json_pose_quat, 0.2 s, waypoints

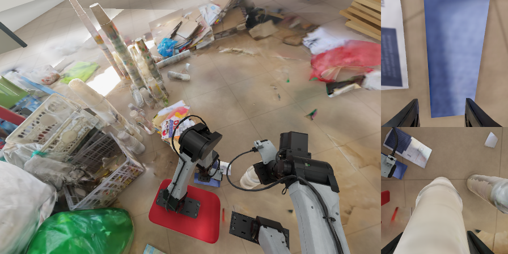R 208 -140 386, 22 15 -96, 55 -84 -1, 50. L 182 100 64, -3 2 -100, -99 -11 2, 41. Camera 35 -1 964, 43 28 -86, 29 -94 -16
{"right": {"position": [0.208, -0.140, 0.386], "rotation": [0.043, -0.949, -0.284, -0.127], "gripper": 0.050}, "left": {"position": [0.182, 0.100, 0.064], "rotation": [0.001, 0.746, -0.665, -0.016], "gripper": 0.041}}

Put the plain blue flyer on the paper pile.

{"right": {"rotation": [0.042, -0.950, -0.283, -0.127], "gripper": 0.030}, "left": {"position": [0.186, 0.099, 0.053], "rotation": [0.003, 0.750, -0.662, -0.016], "gripper": 0.042}}
